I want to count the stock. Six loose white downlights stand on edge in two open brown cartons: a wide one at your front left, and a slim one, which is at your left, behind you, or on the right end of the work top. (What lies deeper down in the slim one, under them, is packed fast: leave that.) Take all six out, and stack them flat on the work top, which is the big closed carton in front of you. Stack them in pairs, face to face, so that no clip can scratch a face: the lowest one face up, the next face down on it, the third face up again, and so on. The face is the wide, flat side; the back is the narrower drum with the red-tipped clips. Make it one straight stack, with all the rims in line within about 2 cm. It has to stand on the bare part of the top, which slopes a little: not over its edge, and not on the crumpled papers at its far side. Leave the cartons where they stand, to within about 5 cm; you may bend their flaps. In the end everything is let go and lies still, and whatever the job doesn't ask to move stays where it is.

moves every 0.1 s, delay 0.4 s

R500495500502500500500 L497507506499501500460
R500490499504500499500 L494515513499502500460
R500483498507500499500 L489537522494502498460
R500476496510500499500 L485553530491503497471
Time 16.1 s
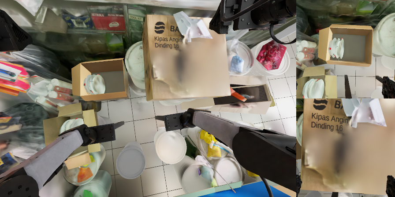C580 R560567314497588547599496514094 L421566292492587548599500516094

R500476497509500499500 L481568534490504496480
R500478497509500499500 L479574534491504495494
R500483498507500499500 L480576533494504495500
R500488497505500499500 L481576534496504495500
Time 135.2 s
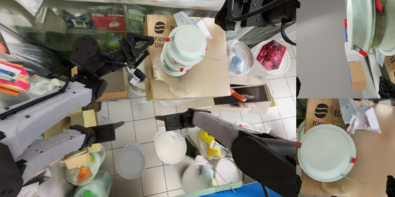C580 R560560313498584554599494514094 L508587307588503546489599513093

L501502500
L501502500
hold
hold
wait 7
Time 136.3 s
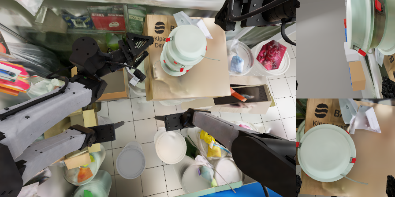C580 R560560313498584554599494514094 L508588307588504546489599512093

L500498499
hold
hold
hold
hold
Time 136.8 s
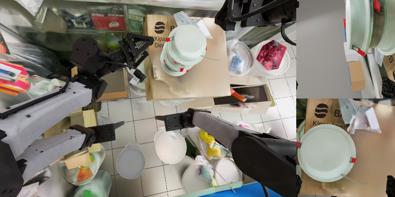C580 R560560313498584554599494514094 L508588307588504546489599512093

done
